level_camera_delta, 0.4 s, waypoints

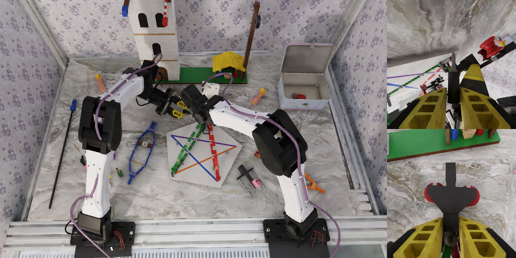R 40 887 577, 13 77 62, 98 0 -21, 18. L -51 872 561, 81 56 -16, 49 -50 71, 14. Camera 953, -2 87 49, 100 2 0

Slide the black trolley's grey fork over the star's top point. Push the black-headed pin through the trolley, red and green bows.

R499500496499499500482 L500500500501500500486
